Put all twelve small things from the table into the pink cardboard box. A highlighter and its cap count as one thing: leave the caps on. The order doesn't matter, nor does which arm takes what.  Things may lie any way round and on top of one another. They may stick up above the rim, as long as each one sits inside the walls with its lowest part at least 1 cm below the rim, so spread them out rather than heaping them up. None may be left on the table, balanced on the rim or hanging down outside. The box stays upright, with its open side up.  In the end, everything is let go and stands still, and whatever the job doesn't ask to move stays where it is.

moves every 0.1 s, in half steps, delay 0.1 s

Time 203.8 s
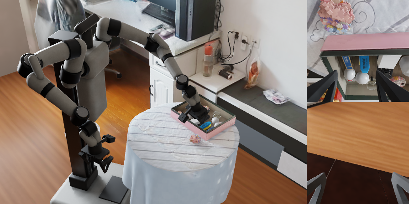C534 R441770525499600501583502444089e379670566 L561787624527595516445501584059e502700685

L473504459504510494507
L476508466505508496512
L480512471506506493511
L477516468506508493506
L477514474503508497500
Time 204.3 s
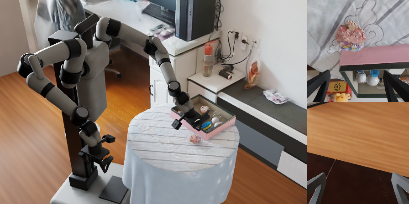C534 R441770525499600501583502444089e379670566 L556788615534593517451502587075e501701679

L485514484
L492514490503502497500
L489516489
L487514488
L492512490
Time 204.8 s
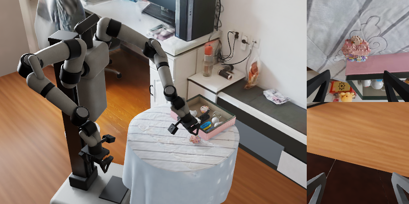C534 R441770525499600501583502444089e379670566 L552791611536592517454501589075e500703676

L495510493502502499500
L493512494
L491512493504502499500
L493510494
L494506496
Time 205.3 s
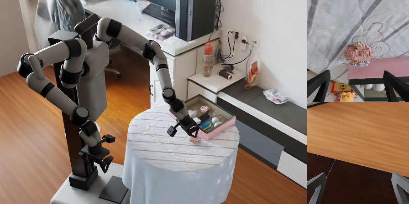C534 R441770525499600501583502444089e379670566 L551793609537591518455501589075e500705674

hold
L500502504
L500502504
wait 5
L508520505
L515538511
L518552514
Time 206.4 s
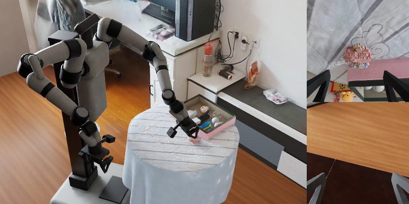C534 R441770525499600501583502444089e379670566 L553797612538590521453499589075e499707672

L517556504
L514546497
L509540495
L506528493496504501494
L503518492496504501494
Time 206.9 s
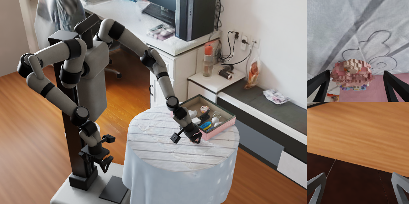C534 R441770525499600501583502444089e379670566 L557808614537590520454499589073e498714670

L501508491496502500489
L500500489497502499489
L498498490498502501489
L498500490498502501489
L500500494498500501489
